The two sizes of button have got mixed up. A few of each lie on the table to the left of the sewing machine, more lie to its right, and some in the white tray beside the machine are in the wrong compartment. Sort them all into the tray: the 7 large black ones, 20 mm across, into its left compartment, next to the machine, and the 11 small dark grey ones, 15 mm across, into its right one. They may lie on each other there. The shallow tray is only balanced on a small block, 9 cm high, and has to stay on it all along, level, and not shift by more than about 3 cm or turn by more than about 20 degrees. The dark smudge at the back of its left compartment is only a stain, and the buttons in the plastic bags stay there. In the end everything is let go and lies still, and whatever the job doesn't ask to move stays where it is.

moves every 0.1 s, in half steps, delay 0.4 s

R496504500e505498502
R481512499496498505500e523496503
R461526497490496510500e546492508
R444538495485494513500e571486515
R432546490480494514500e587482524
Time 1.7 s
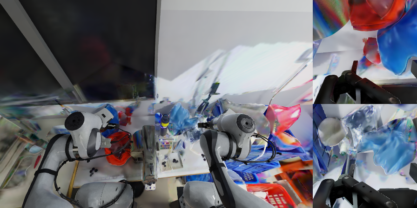C550 R589672354502587549400502499088e573629204 L436676350502589545400502501088e446631201

R421554482476494514500e596480535
R416562474470492512500e603480548
R415566468468492509500e602478562
R415566459466492505500e599478573
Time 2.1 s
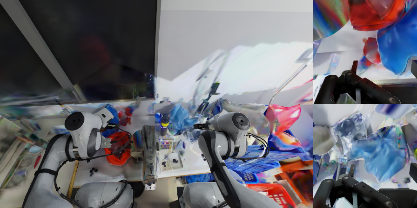C550 R578680353493591540400494496088e583627207 L436676350502589545400502501088e446631201

R421564450466494501500e589482581
R429562444466494496500e580484588
R440560442470494492500e566484593
R449554442473494488500e554486591
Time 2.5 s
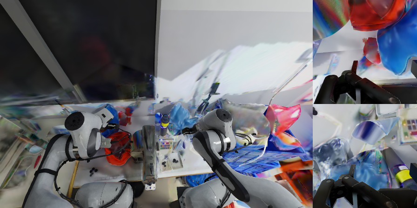C550 R560694345484597517401485493088e602623218 L436676350502589545400502501088e446631201

R462548445476496486500e539488586
R471540452479496484500e526488579
R479532463485496486500e517490566
R487522473490498490500e511494549
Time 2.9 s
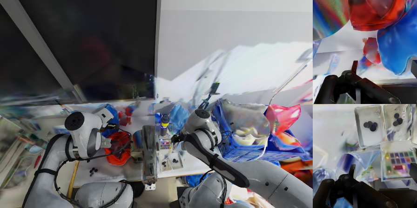C550 R547707332489599494401489491088e616620235 L436676350502589545400502501088e446631201

R494512485494500494500e506498527
R500504496e503500510
hold
hold
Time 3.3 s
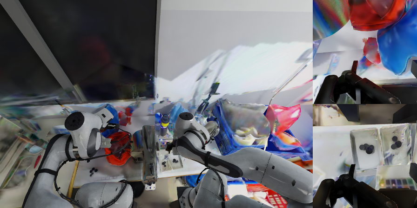C550 R542714323499598482401497490088e620618248 L436676350502589545400502501088e446631201

hold
hold
L494502497e497502499
L478510489498498501500e491504496
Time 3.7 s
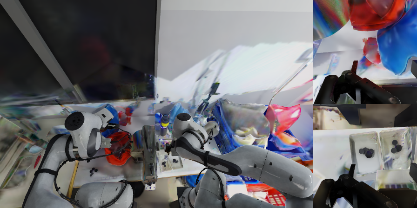C550 R542714323500598481401498490088e621618250 L436676350502589545400502501088e446631201

L453522478494498501500e482510492
L433536467489496501500e471516489
L422546459487496501500e461522488
L415560451487496501500e452530484
L410574443484498500500e448538481
L409588437482498501500e447544479
L417598434479498500500e446544482
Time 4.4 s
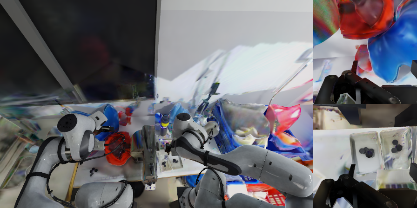C550 R542714323500598481401498490088e621618250 L423683343499592539400500498088e442634199

L426606434479498500500e447550484
L438612434478500498500e450554485
L448612437481502499500e453556485
L460608442481502499500e458554487
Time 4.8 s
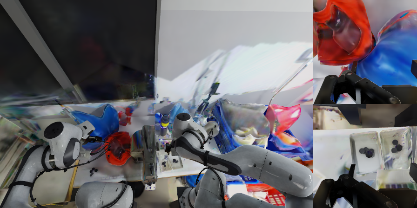C550 R542714323500598481401498490088e621618251 L404701330498597526400499495088e433641196

L472600447483502498500e466550489
L482588455486502499500e470544492
L490572466488504500500e476538495
L495552475491502500500e482530496
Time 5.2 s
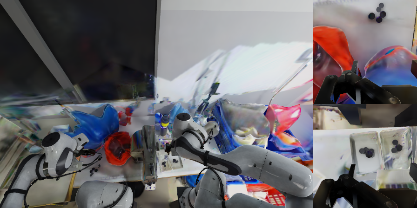C550 R542714323500598481401498490088e621618251 L393724316499599510400500496088e424650193

L497530486e488518500
L498510497e496508500
hold
hold
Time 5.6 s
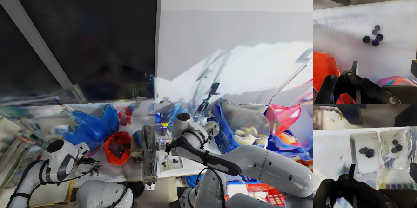C550 R542714323500598481401498490088e621618251 L391739308500600501400501498088e420657192

hold
hold
R489518497499498503460 L503510496498510501460
R476536495498496505460 L503522494498518501460
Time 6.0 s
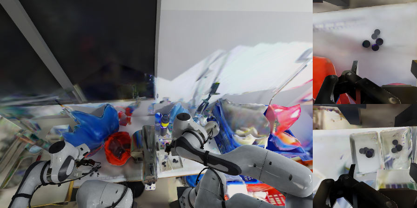C550 R542714323500598481401498490088e621618251 L391740308500600501400500498088e419659192

R459560493499496510460 L505538493500528500460
R452570493500496512460 L505546493502534499460
R459558493499498510460 L506546490502534499460
R469542494499498507470 L506544490500532500466
R486516499498498505480 L502534492500524500476
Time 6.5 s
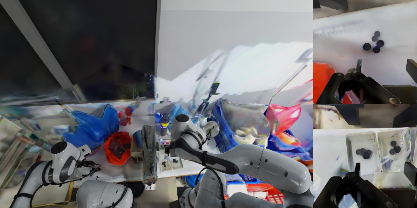C550 R538721322498598480401495488063e619616254 L391744307500600500401500511066e419660191

R495504498499500503490 L502526495500518500485e498512497
L499512498500510500495e499508498
L502504499
hold
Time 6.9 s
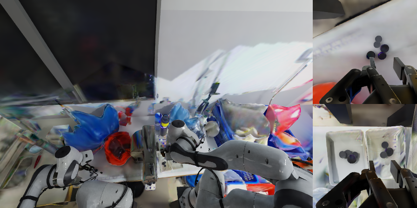C550 R532730321493598479401490486023e615613260 L393753305500600500405500533027e419662190

hold
hold
hold
hold
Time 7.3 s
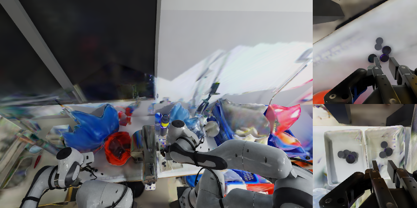C550 R532730321493598479401490486022e614613261 L393754305500600500407500537022e419663190

hold
hold
R494518485501500497500 L492536482
R490536471501498493500 L484570463
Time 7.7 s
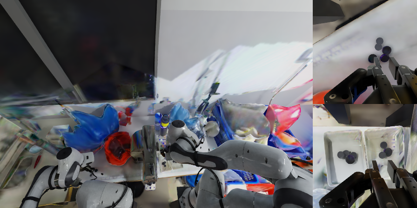C550 R532730321493598479401490486022e614612261 L393754304500600500407500537022e420664190

R485548465501498490500 L484572463
R483546470500500488500 L489548476
R484542472501500490500 L495524491
R485542469501500490500 L497520499
R490532483 L497512502
R494520497 L498510501
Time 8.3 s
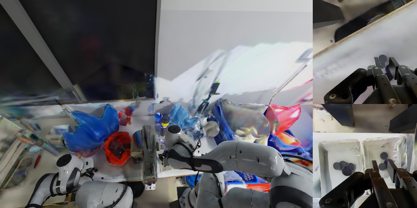C550 R530737314499598479401496485022e609610264 L390766298500600500407500536022e422665188

R498508505 L501508502
R499506503 L500508500
R498506501 L498508501
R498506501 L498506501
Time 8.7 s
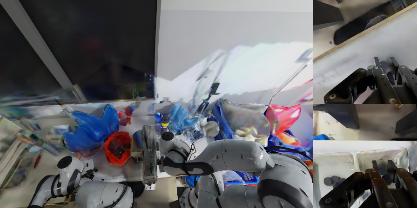C550 R528744310504598480401501485022e602607268 L390768297500600500407500537022e422665188

R498504501501500502478 L498506501
R498502501499500503478 L500506500
R498502501498500501481 L500506500
R498500501500500500486 L500506500e494486506
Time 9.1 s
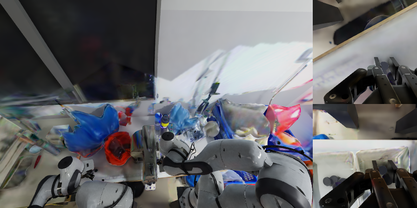C550 R528745310504598480401501485022e601607268 L390769298500600500407500537022e422665188

R498500501500498500486e507502508 L500506500e492486507
R501500502500500500486e508504507 L500506500
L502506499
L501506497
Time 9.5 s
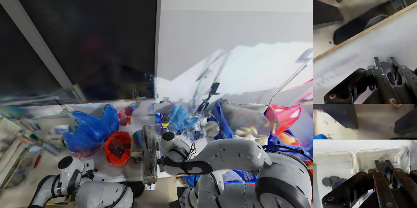C550 R528745310503598479401500485014e602607269 L390769298500600500407500537022e422665189

R502486503 L501506497
R503476505 L501506497
R510452526499500507490 L501506497
R519438546501502513490 L501506497
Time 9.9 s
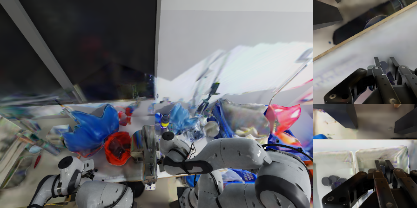C550 R528745310503598479401500485014e603607269 L390769298499600500407499537022e421664189

R524428560499502519490 L501506497
R525428557498500517490 L501506497
R513460532498500508490 L501506497
R505490509 L501506497
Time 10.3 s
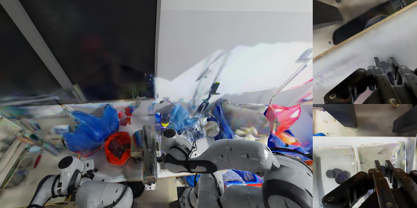C550 R529736316498598480401495486014e609610265 L390769298499600500407499537022e421664189

R494508494 L501506497
R496504500 L501506497
L501506497
L501506497
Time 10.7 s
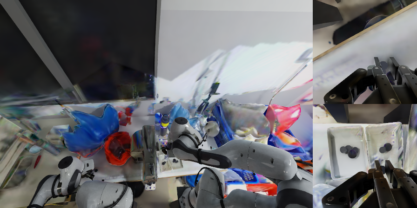C550 R533727323491597479402488486014e618615260 L390769298499600500407499537022e421664189

L501506497
L501506497
R522508506507500496490 L501502497
R545516511512500493490 L501498497
R573534516519500489490 L501500497499500498478
R582546518521498488490 L500500500500500500478
R558554513516498491490 L500502500500500500481
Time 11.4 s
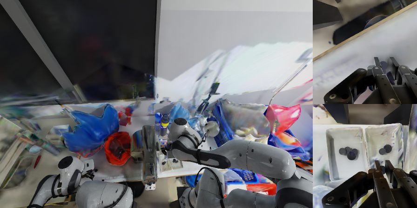C550 R533728323492598480402489486014e618615258 L390769298500600500407499537022e421663189

R526554506509500495490 L500502500500500500486
R505538504 L500500500500500500486
R503522505 L500500500500500500486
R499506503501500502514e512504509
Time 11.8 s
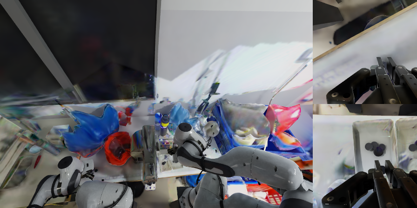C550 R548736326499600492401498485014e617615253 L390769298500600500407500537014e422663189

R501502502501500502509e517508506
R497500499501500502509 L502488503
L503474505
R502488499 L509446520
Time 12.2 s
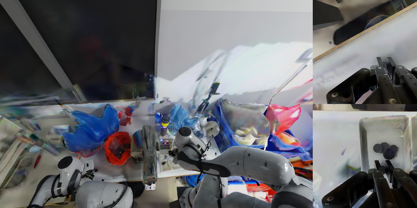C550 R549742327500600493401499485014e613613255 L390769298500600500407500537014e422663189

R502476499 L516428532
R502446499 L518416540
R502426499 L516414541
R502418499 L508448523
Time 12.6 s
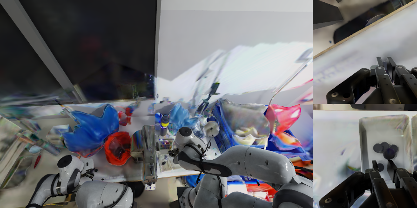C550 R548741327500600493401499485022e616614254 L390764299500600500407500537014e421662190

R503424496e541538475 L502482503
R501458497e523522492 L502504495
R498486497
R499506498
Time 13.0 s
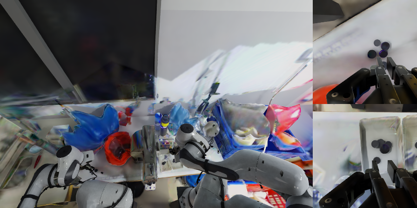C550 R548728327499600493401498486022e622620248 L393748307499600500407499537014e419661191

hold
hold
hold
hold
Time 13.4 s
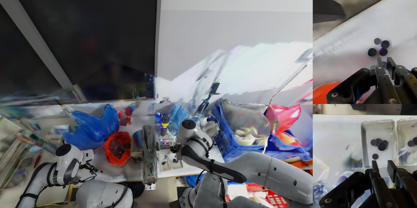C550 R548723327500600493401499485022e626623246 L394749307500600500407500537014e418661191

hold
hold
R495502498498508501500
R489504497495518503500
